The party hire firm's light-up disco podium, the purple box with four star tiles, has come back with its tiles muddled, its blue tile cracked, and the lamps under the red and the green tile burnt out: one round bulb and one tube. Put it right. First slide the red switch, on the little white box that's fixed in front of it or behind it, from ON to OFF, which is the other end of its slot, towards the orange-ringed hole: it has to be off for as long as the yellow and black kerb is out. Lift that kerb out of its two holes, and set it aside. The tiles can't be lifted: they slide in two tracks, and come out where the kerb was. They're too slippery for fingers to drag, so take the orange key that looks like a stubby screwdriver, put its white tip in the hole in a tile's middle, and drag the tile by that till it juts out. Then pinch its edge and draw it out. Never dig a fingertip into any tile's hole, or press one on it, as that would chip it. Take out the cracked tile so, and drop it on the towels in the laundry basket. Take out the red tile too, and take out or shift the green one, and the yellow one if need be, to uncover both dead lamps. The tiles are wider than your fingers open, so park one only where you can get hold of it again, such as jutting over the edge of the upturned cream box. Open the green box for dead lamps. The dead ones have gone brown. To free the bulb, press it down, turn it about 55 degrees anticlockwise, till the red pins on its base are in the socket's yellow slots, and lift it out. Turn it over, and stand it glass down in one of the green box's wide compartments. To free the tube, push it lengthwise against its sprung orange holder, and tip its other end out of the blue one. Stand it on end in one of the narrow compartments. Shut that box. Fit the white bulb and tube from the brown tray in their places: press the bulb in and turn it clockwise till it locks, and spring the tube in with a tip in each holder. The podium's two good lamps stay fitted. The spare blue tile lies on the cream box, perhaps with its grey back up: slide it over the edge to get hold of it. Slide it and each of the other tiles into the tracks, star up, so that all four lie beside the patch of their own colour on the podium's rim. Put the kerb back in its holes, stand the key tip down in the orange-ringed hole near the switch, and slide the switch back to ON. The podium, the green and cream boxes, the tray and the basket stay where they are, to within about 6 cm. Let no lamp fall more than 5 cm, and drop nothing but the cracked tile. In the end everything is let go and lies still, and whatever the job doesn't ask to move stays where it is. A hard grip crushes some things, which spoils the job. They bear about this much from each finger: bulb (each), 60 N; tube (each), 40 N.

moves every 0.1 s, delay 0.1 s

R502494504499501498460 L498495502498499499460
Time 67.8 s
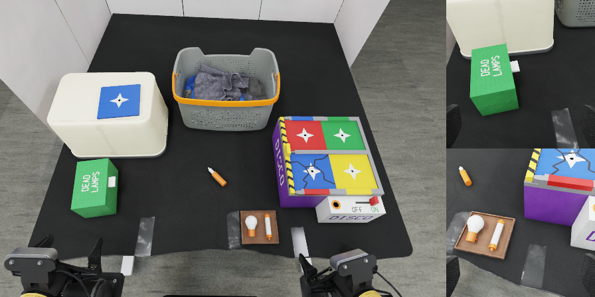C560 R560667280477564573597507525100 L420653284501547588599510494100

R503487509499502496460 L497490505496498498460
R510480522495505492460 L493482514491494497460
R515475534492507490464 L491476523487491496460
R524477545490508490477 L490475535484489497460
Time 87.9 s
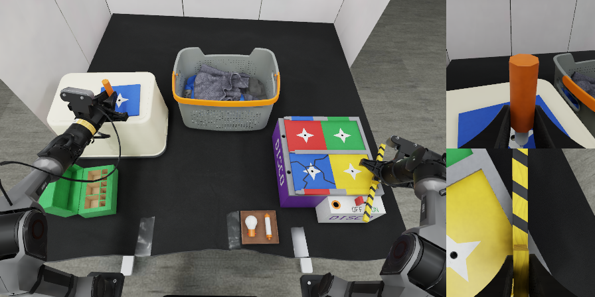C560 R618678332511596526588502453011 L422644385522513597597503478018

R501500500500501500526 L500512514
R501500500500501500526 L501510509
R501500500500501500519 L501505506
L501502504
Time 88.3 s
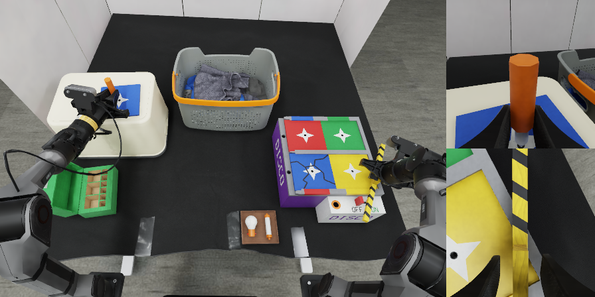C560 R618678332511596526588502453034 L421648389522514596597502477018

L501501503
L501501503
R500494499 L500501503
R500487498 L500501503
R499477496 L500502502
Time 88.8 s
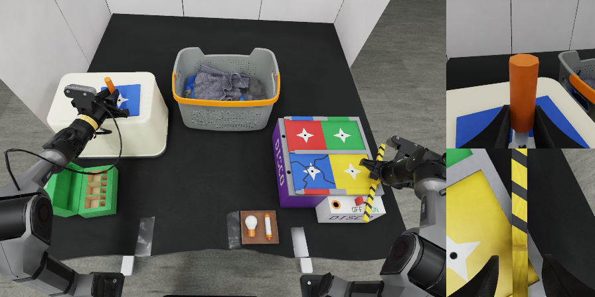C560 R618678332511596526588502453035 L421648390522513597597502477018

R498469494
R497474494
R498481495
R498489496
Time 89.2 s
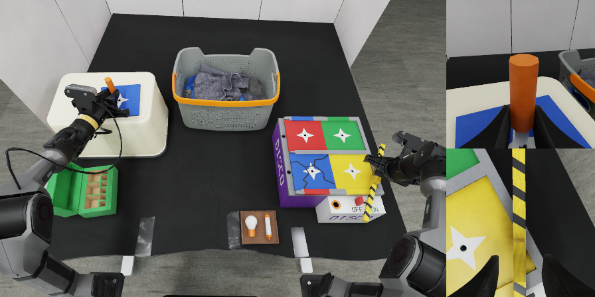C560 R618672332511596526588503453035 L421648390522514597597502477018

R499492496
R499493497
R499493498
R499493498
R499493498
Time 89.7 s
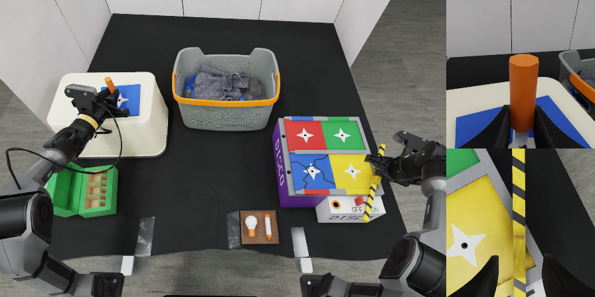C560 R617671331511596526588503453035 L421648390522514597597502477018

R499494498
R500496499
hold
hold
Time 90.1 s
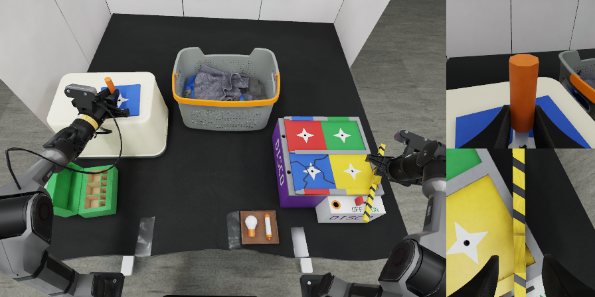C560 R617669331511596526588503453035 L421648390522514597597502477018

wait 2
L501502501
L502505503499499500490
L502505503
L501503502
L499502500
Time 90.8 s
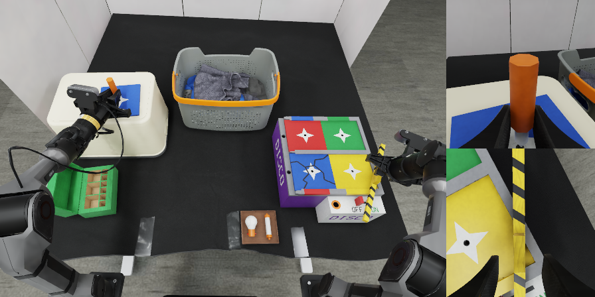C560 R617669331511596526588503453035 L422649391522514596597502477018

L498501500
L499504500
L499506500
L499508500
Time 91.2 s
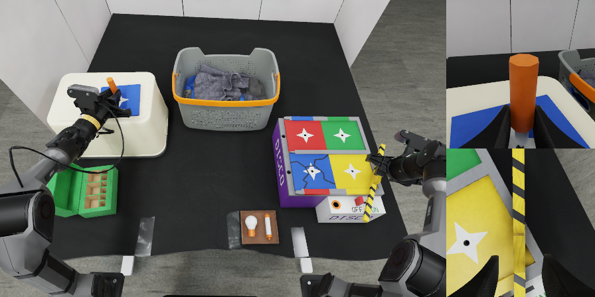C560 R617669331511596526588503453035 L422649391522514597597502477018

L499509499
L500507499
L501505498
L498504497
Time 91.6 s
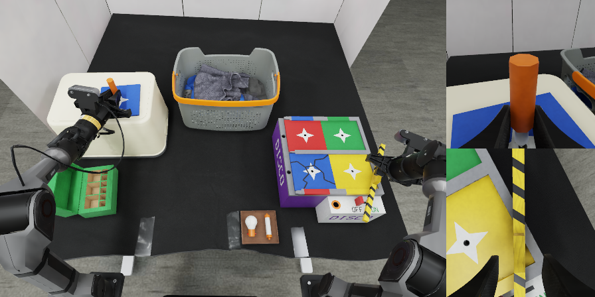C560 R617669331511596526588503453035 L421651391521514597598503478018

L494504495
L486504491
L478504488
L470504484
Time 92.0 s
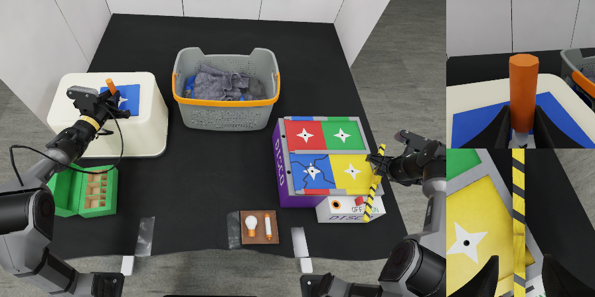C560 R617669331511596526588503453035 L420651390522513597597503477018

L466504482
L466504481
L467504481
L467505481
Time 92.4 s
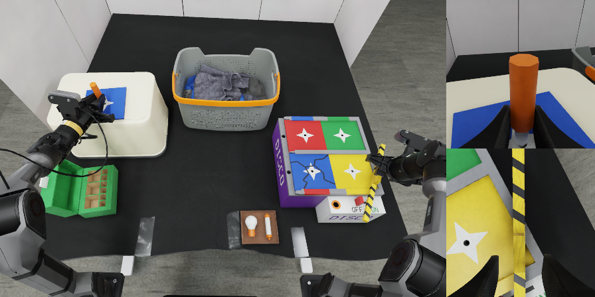C560 R617669331511596526588503453035 L409651387522513597597502478018

L467505481
L467505481
L468506481
L472506483498501500490
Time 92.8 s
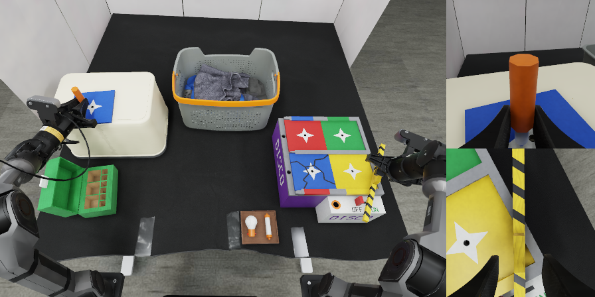C560 R617669331511596526588503453035 L397651382521513597598503478018

L476505486
L485505491
L492505494
L497504497
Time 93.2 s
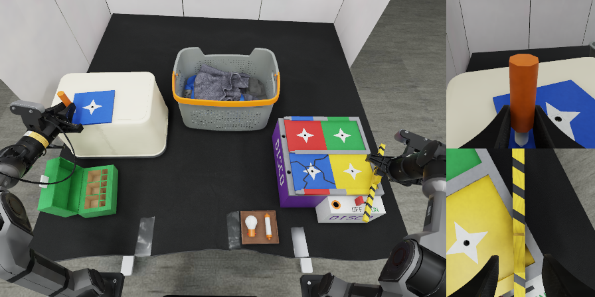C560 R617669331511596526588503453035 L390651378522513597597503477018

L498502498
L500493498
L501485499
L504481487
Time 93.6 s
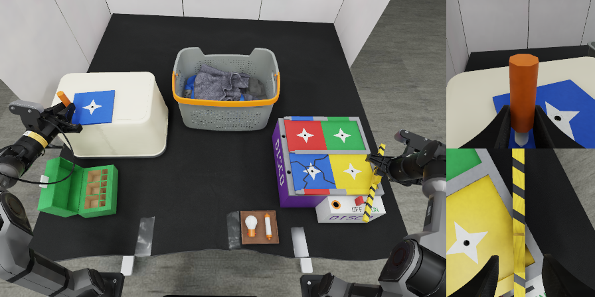C560 R617669331511596526588503453035 L390650378523513596597502477018

L507480474
L511488459
L513498449
L513502454
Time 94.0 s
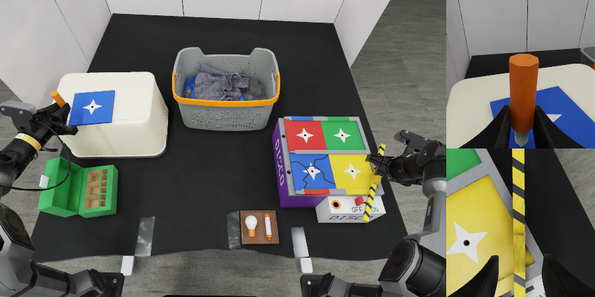C560 R617669331511596526588503453035 L392644370522513597597503477018

L512502463
L508501478
L504502489
L502502494
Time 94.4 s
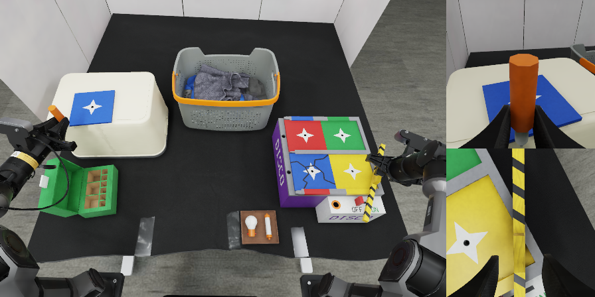C560 R617669331511596526588503453035 L394643359522513597597502478018

L502503496
L502503496
L502503496
L501502497
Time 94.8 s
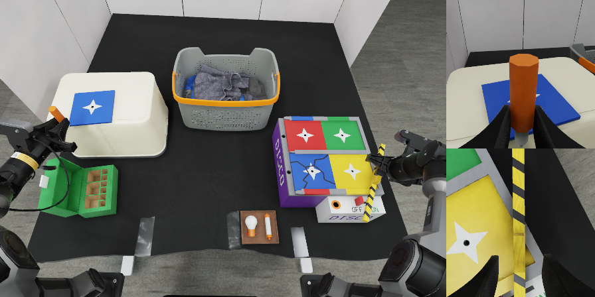C560 R617669331511596526588503453035 L395644359522513597597502477018

L501501498
hold
hold
hold
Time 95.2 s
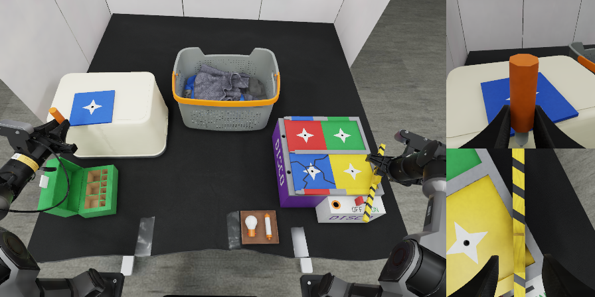C560 R617669331511596526588503453035 L395644358522514597597502477018

hold
L501500505
L502501511
L505502523
L506502535
L505502543
L505502545
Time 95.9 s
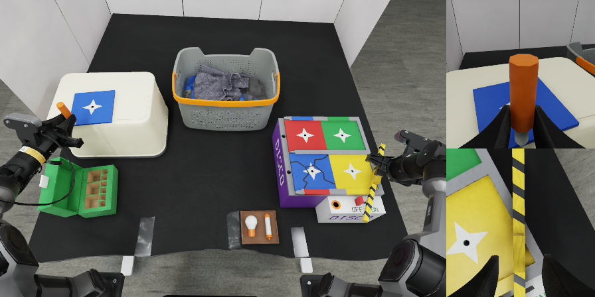C560 R617669331511596526588503453035 L398644365524514596597503475018

L504503544
L504505542
L503508533
L501511525
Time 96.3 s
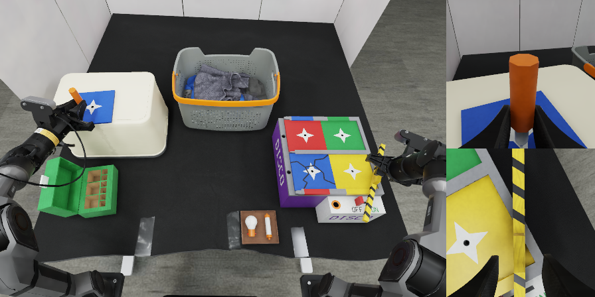C560 R617669331511596526588503453035 L401646378524514596597503476018

L500509516
L499506510501498499490
L498503507
L498501505
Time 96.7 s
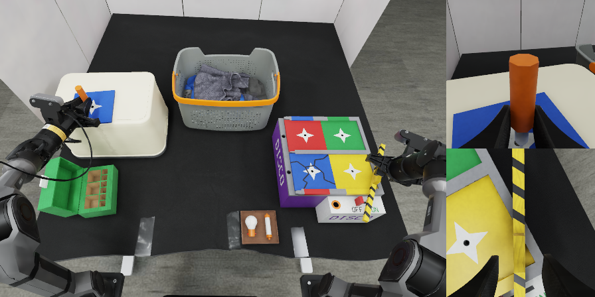C560 R617669331511596526588503453035 L402649382523514596597503477018

L500500504
L501500504
L500500504
L500500504
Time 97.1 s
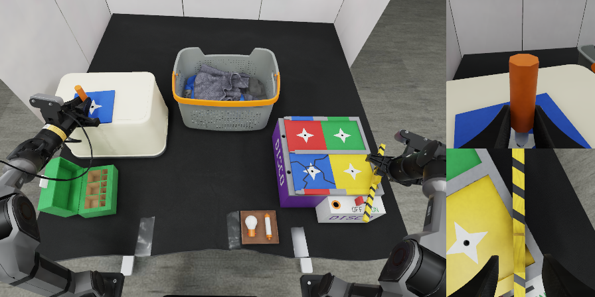C560 R617669331511596526588503453035 L402649382522514597597503477018

L500500503
L500500502
hold
hold
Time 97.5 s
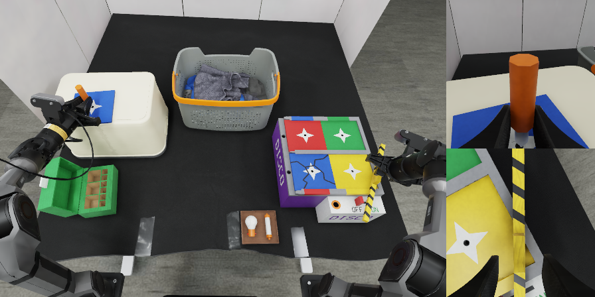C560 R617669331511596526588503453035 L402649383522513597597502477018

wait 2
L499502502
L499503503
L499503503
L500501501
hold
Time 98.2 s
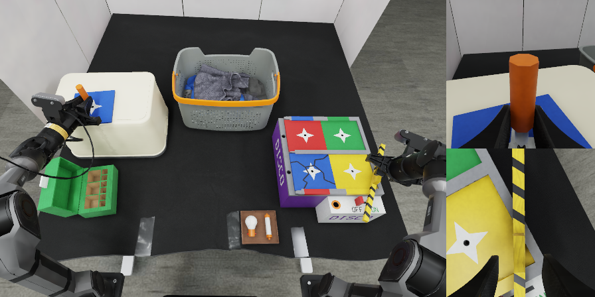C560 R617669331511596526588503453035 L402650384522513597597502478018

hold
L500503500
L501507500
L501507500
L501507499
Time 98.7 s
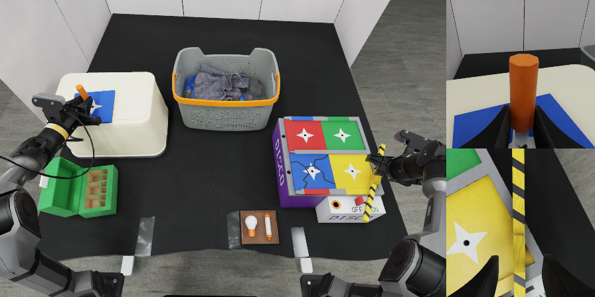C560 R617669331511596526588503453035 L401650384521513597598503478018

L502506498
L503505498
L499505496
L495504494
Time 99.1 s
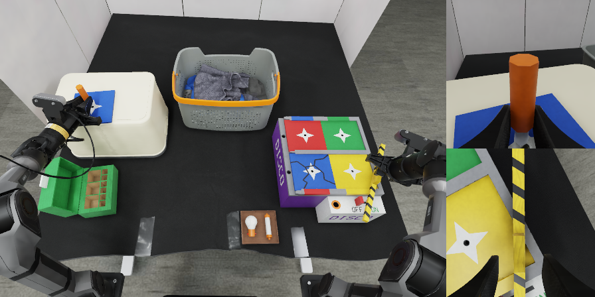C560 R617669331511596526588503453035 L401651385521513597598503478018

L491504491
L488505488
L486506487
L486507487
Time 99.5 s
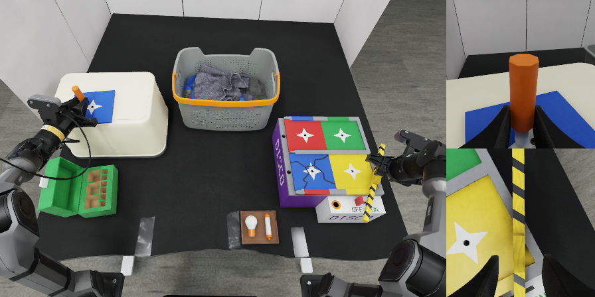C560 R617669331511596526588503453035 L398651383521512597598504478018

L486507487
L486506486
L486506486
L487506487
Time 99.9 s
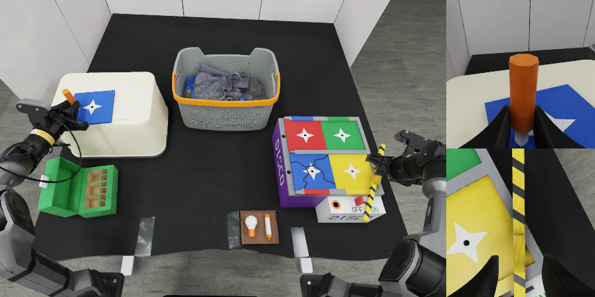C560 R617669331511596526588503453035 L392651380521512597598504479018

L492506490
L496506493
L499506495
L500506496
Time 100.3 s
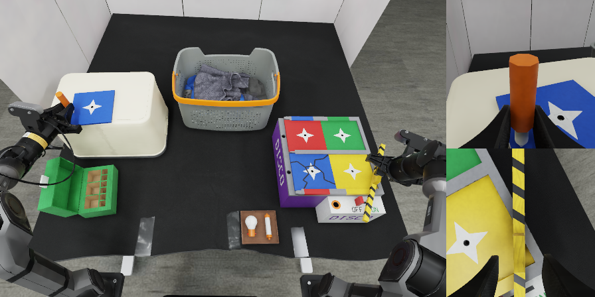C560 R617669331511596526588503453035 L389651378521512597598504478018

L500506496
L500506497
L501506497
L501505497
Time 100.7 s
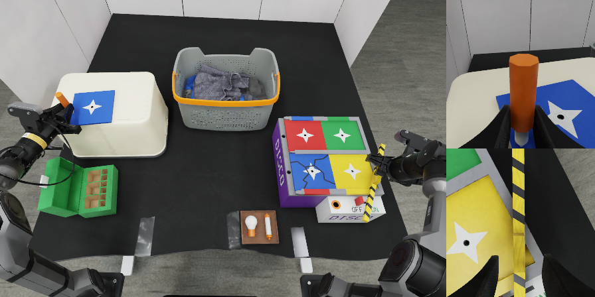C560 R617669331511596526588503453035 L389651378522512597597503478018

L501505498
L501505498
L501504499
L501504499
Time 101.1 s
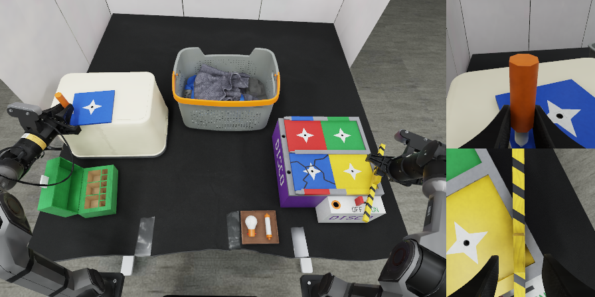C560 R617669331511596526588503453035 L389651377522511597597503477018

L501504499
L500504499
L500503499
L500504500
L500503500
L500503500
L500503500
L500503500
L500503500
L500503500
L500502500
L500502500
L500502500
L499502500
L499502499
L499502499
hold
L500496500
L500491500
L507488504
L515485509
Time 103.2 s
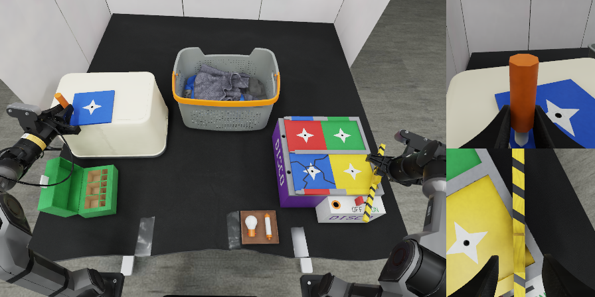C560 R617669331511596526588503453035 L389651377522512597597501478018

L524485515
L531486520
L533488521503501500490
L530490520503501501490
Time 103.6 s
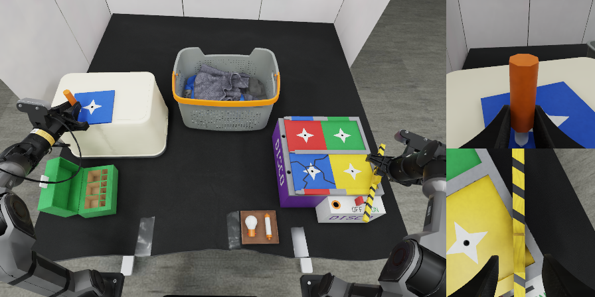C560 R617669331511596526588503453035 L395651380521516596598501479018

L520492514504501501490
L511493509504501501490
L506493506504501500490
L503493505503501500490
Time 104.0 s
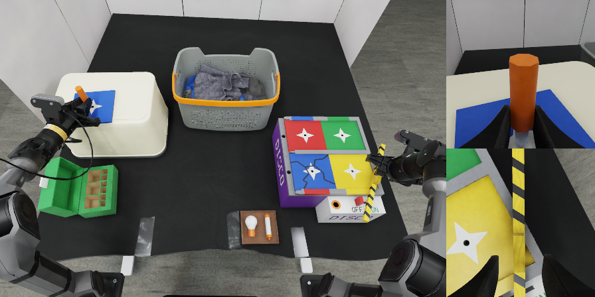C560 R617669331511596526588503453035 L401651383521515597598502478018

L503493504503501500490
L503493504503501500490
L503493504503501500490
L503493504503501500490
L503493504
L502494503
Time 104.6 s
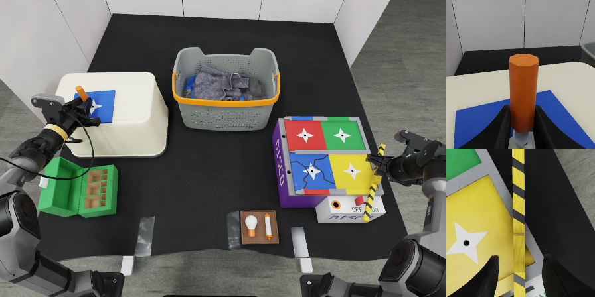C560 R617669331511596526588503453035 L401651383521515597598502478018

L502494503
L501494502
L499491500
L499490500
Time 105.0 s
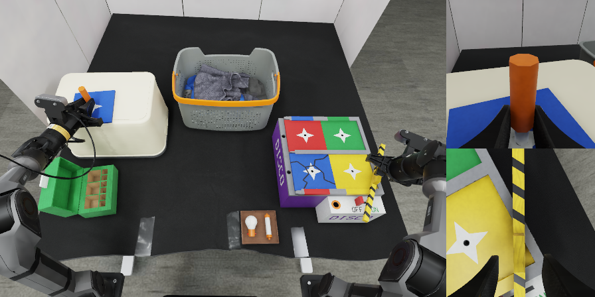C560 R617669331511596526588503453035 L402652384522515596597501477018

L499490500
L494491497
L489492495
L485493491
L482493489
L480494488
L479496487
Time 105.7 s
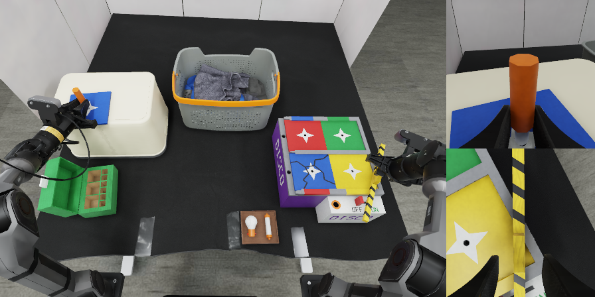C560 R617669331511596526588503453035 L398652382522514596597502477018

L480496487
L479497487
L484497489
L488498492
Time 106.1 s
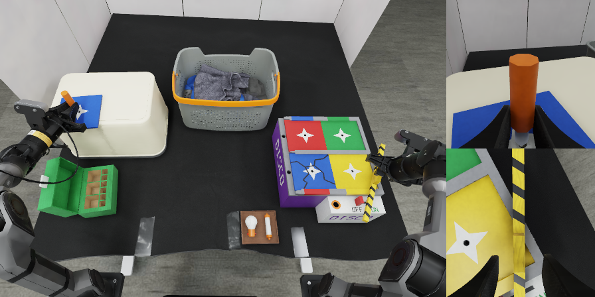C560 R617669331511596526588503453035 L391651379523514596597503477018

L493499495
L496499497
L498499499
L498499499
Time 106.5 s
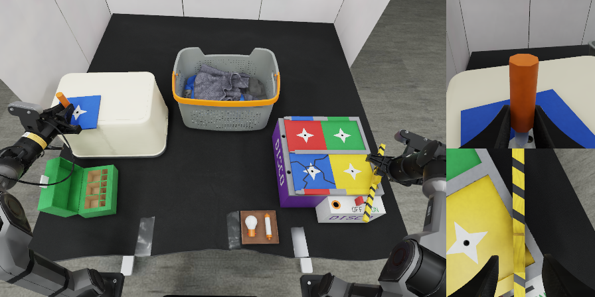C560 R617669331511596526588503453035 L389651377522513597597503477018

L498499499
hold
hold
hold
